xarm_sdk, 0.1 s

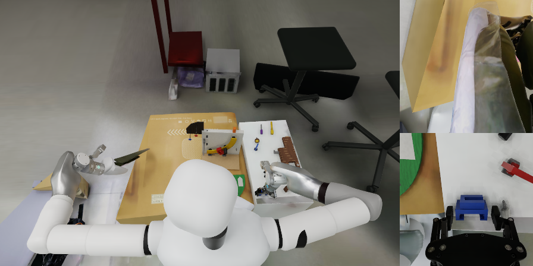R 285 -299 25, 11 1 -99, 4 -100 -1, 57. L 384 417 113, 19 -48 -86, 19 -84 51, 70. Camera -160 33 1250, 56 -1 -83, -4 -100 -1
right.set_servo_cartesian([284.7, -299.2, 25.3, -179.6, -6.1, 2.3])
right.set_gripper_position(692)
left.set_servo_cartesian([383.7, 417.4, 113.1, 149.2, -3.9, 15.4])
left.set_gripper_position(850)

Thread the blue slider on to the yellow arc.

right.set_servo_cartesian([292.1, -298.0, 26.6, -179.8, 2.8, 2.3])
right.set_gripper_position(701)
left.set_servo_cartesian([383.8, 417.6, 113.0, 149.2, -3.8, 15.5])
